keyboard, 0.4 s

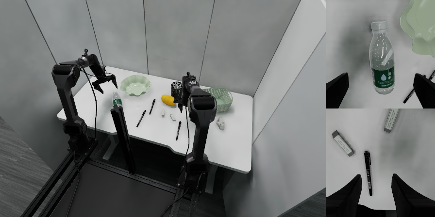R 130 822 736, 2 100 1, 97 -2 -26, 40. L -341 818 922, 28 96 -2, 94 -27 20, 91. Camera 945, 0 74 68, 100 0 0

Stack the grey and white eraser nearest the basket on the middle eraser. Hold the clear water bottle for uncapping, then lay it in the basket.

R> a7 f14 w25 e1 x1 L> d1 f4 w4 x1
